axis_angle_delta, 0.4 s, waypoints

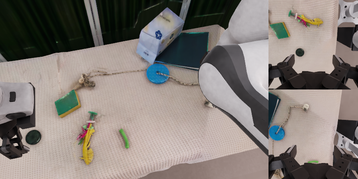R 333 -254 314, 2 0 -100, -100 -5 -2, 82. L 325 253 302, -1 0 -100, -100 0 1, 85. Camera 108 12 851, 45 -10 -89, -22 -98 0

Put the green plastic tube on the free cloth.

right position: 0.0 7.2 -6.1; rotation: -0.01 0.04 1.00 24.7; gripper: 4.2
left position: 6.0 -1.4 -6.0; rotation: 0.00 -0.05 1.00 7.0
